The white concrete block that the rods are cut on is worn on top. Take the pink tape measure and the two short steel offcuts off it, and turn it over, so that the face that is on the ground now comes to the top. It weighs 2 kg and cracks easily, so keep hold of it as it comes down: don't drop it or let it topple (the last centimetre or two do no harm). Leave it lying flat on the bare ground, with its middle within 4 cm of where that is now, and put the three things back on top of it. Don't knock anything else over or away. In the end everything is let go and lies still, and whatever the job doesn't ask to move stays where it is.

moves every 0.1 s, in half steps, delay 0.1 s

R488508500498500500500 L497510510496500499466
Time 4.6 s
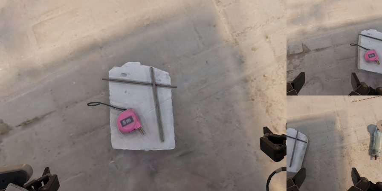C581 R577697264490587549598500520089e593651113 L437703239493590544599499516089e482650097

R474516500496498499500 L496520518494502499466
R449532503492496497500 L489540537486504498469
R427544504488494496500 L484556554482506500480
R424544508488496498500 L484556560480506499490
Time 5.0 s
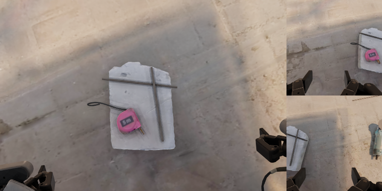C581 R573700264491588546597498523089e593650115 L436707241494591541599499516056e480646101

R418546511488496498500 L480558570478508499500
R415548513486496500500 L477558576476508499500
R411552514486496498500 L475560579474508500500
R407554513486496498500 L472564583474508500500
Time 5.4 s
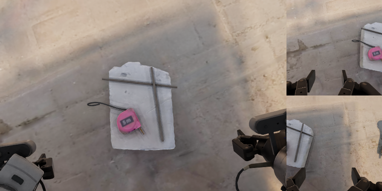C581 R564706264491591541597498526089e594645119 L435715247496594534599499514056e476636112

R405554515486496498500 L472568587474510500500
R405552515484496498500 L472568587474510500500
R403550515484498498500 L472570587474510500500
R403548517484498500500 L472570587474510500500
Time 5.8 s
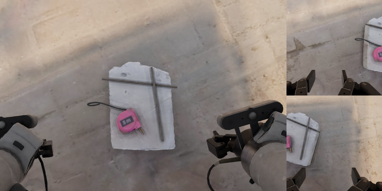C581 R550716264493594534595497530089e593637129 L432726257499598521599499511056e469626134

R401548519484496500500 L472570587474510500500
R401550519484496500500 L472566585476510501500
R401550519484496498500 L473562581476510501500
R399550518482498498500 L475558575476508501500
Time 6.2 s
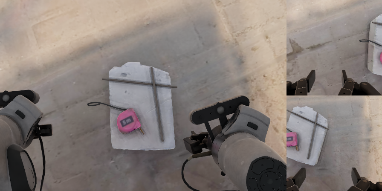C581 R538724264493596528594497533089e589631141 L429736267500599510600499508056e463623154

R399552518482498498500 L480546560480508501500
R397552518482496498500 L485536548482508502500
R397554518484496500500 L487526539486506500500
R395554516484496500500 L491512525490506501500
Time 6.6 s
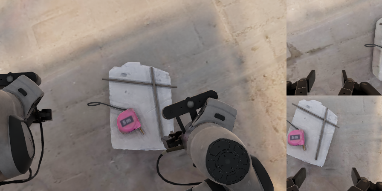C581 R528730265495598521593497536089e584626152 L427742273500600503600500506056e460624167

R395554516484498500500 L494502517492504501500
R395554516484498498500 L495496509494504501500
R395554516482498498500 L497492506496504501500
R395556516482498498500 L497492504496504501500
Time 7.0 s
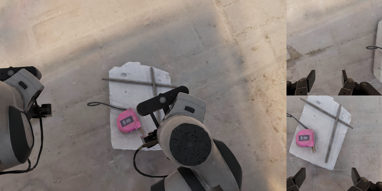C581 R515738265496599514592498539089e578623166 L426744275500600501600500506056e459625171

R399556516484498498500 L498494502496504501500
R425540516488500498500 L498494502496504501500
R433536515490498497500 L498494502496504501500
R441530516492498497500 L498494502496504501500
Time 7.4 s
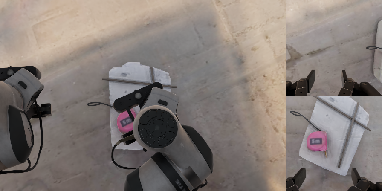C581 R502746266496600506591501542089e571624180 L426744275500600501600500506056e459625171

R446526513493500495500 L498494502496504501500
R450524511493500495500 L499496504
R456520510493500495500
R467514508495500495500
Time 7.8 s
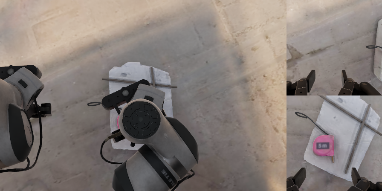C581 R496749267497600504590501543089e567625187 L426743276500600500600500505056e459625172

R473510506495502495500
R477508505495502495500
R479506503495502495500
R479506503495500493500
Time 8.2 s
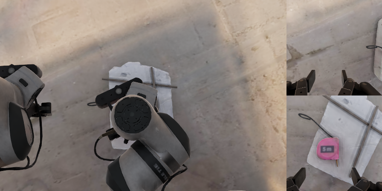C581 R492752268496600502590502544089e565626191 L426743276500600500600500504056e459625172

R478508501495500493500
R482506502497502494500
R488502502497502495500
R494500503497502495500
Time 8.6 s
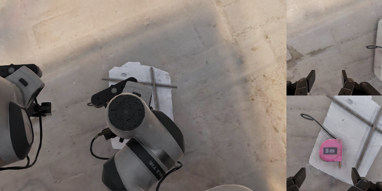C581 R490753268497600501589502545089e564627193 L426743276500600500600500504056e458625172

R496496501497502495500
R498496502499502496500
R498496502499502496500
R498496502499502496500
R498496502499502496500
R498496502499502496500
R498496502499502496500
hold
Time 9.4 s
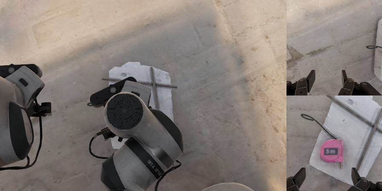C581 R490753268498600500590502544089e563627194 L426743276500600500600500504056e458625172

hold
hold
hold
hold
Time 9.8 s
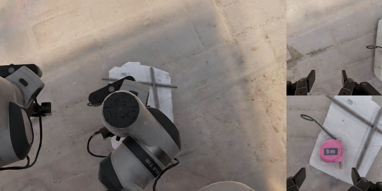C581 R490753268499600500590501544089e563627195 L426743276500600500600500504056e458625172

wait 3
R500508500
R499516504
R497536508
R492554515500498500500
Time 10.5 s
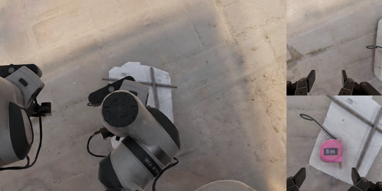C581 R490754268500600499590500544089e562628197 L426743276500600500600500504056e458625172

R487568520
R485576524502496502500
R485560522
R487554520
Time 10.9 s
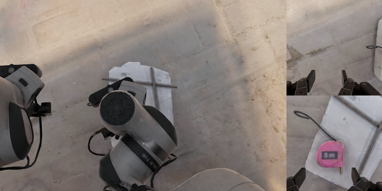C581 R490762269501600498589499545089e560630201 L426743276500600500600500504056e458625172

R489546519
R490540517503500505500
R492536513503500505500
R492532513503500505500
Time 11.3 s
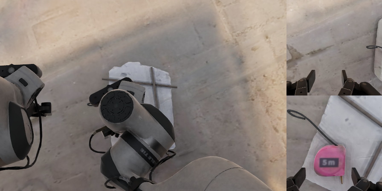C581 R489769270502600498589500546089e558633206 L426743276500600500600500504056e458625172

R492526511505500505500
R492524511505500505500
R494518511505500505500
R495518509503500505500
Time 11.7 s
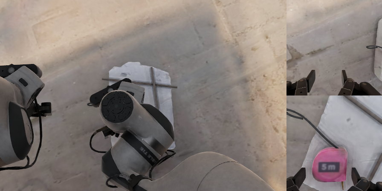C581 R489773270501600498589500546089e557634208 L426743276500600500600500504056e458625172

R497520510
R497516510505500505500
R494512511505500505500
R495506509505500505500
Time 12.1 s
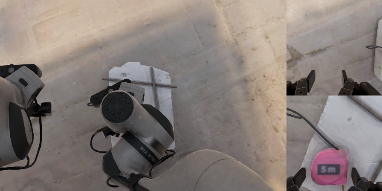C581 R489775270501600498589500546089e556635209 L426743276500600500600500504056e458625172

R497504510
R497502510
R497502510
R497502510
R497502510
R499502506
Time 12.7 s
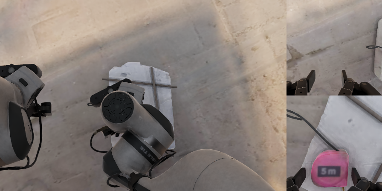C581 R488775271500600499589500546089e556635210 L426743276500600500600500504056e458625172

R502504502
R502504498
R505502497
R505502497
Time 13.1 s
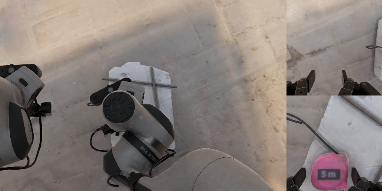C581 R488775272499600499589501546089e556635210 L426743276500600500600500504056e458625172

R505502497
R505500497
R505500497
R505500497
R505500497
R505500497500500500460
R505500497500500500460
R503500496500500500460
R503500496500500500460
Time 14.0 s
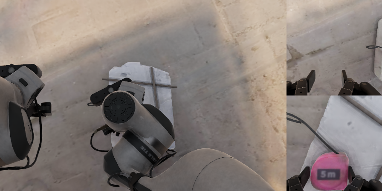C581 R488775272499600500589501546068e556635210 L426743276500600500600500504056e458625172

R501500496500500500460
R501500496500500500460
R501500496500500500460
R501500496
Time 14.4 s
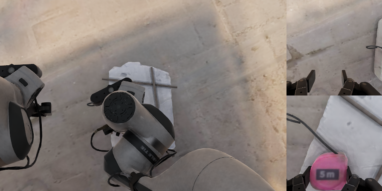C581 R488775272499600500589501546068e556635209 L426743276500600500600500504056e458625172

R501500496
R501500496
R501500496
R501484496
R501468496
R508440501
R513412506
R518416504
R538422519
R556436534494500499490
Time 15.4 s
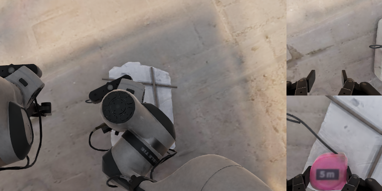C581 R488766274499600502589500545068e558633206 L426743276500600500600500504056e458625172

R560454536494500499490
R568468546494500499490
R570478550494498499490
R573482555492498501490
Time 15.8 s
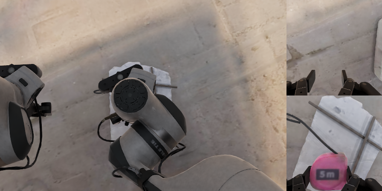C581 R497762281500600503590499544068e561631204 L426743276500600500600500504056e458625172

R555484540492498501490
R555484544492498501490 L510502499
R554484548492496501490 L520504501
R561484557492496501490 L530508504
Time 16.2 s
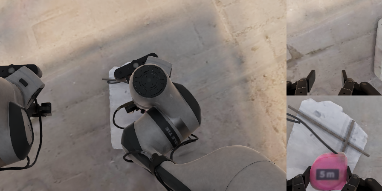C581 R506762288500600503590498543068e563631205 L426744276500600499600500504056e459625172

R546486547492496503490 L525506506
R549488551492498503490 L543512508
R551492555492498503490 L561516512502494500500
R558492563492498503490 L581522515502492500500
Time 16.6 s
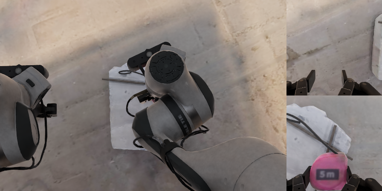C581 R515761295501600503590498543068e565631207 L431745275500600498600500502056e459625172

R544492550492496503490 L567518515502492500500
R547494553492496503490 L572520518504492501500
R549494555492496503490 L574522520504490501500
R556492562492496503490 L586526524504490501500
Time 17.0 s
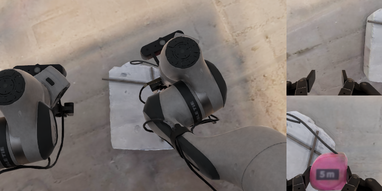C581 R523761302501600503590498543068e567633210 L442747276500600497600500504056e461625173

R543492552492498503490 L570524522504492501500
R547492555492498503490 L575526525504492501500
R549494557491498505490 L577530525504492499500
R558494564491496505490 L589536528504490499500
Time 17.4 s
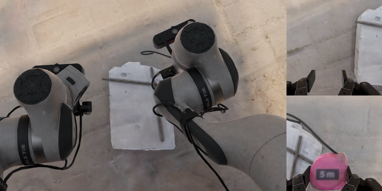C581 R531761310501600503590497543068e568634214 L453749277499600498600501505056e463625173

R545494553493496505490 L571532526504492499500
R549494557493496505490 L577534527504492499500
R550494559491498505490 L581536529504492499500
R555492566491498505490 L591538531502490498500
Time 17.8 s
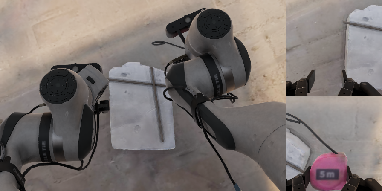C581 R539761317501600503590497543068e570636217 L462751278499600498600501506056e464625175

R545492555491498505490 L575534528502492498500
R545498555493496505490 L579534529502492498500
R545504555493496505490 L580534533504492501500
R550506559493496505490 L592534537504490501500
